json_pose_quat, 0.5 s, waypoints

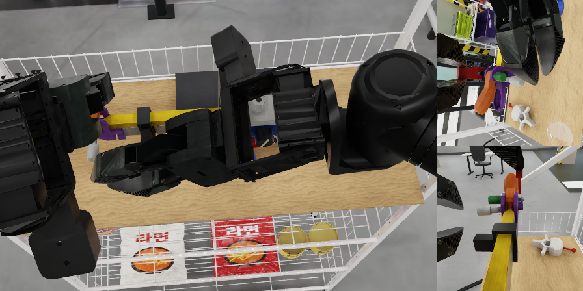R 472 155 205, 0 85 -52, 0 -52 -85, 25. L 558 170 279, 68 -1 -74, -8 99 -9, 15. Camera 239 38 774, 43 -3 -90, -8 -100 0
{"right": {"position": [0.472, 0.155, 0.205], "rotation": [0.488, -0.873, 0.000, -0.001], "gripper": 0.025}, "left": {"position": [0.558, 0.170, 0.279], "rotation": [0.363, -0.053, 0.930, -0.026], "gripper": 0.015}}

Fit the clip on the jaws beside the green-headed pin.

{"right": {"gripper": 0.026}, "left": {"position": [0.558, 0.170, 0.266], "rotation": [0.363, -0.061, 0.929, -0.023], "gripper": 0.000}}
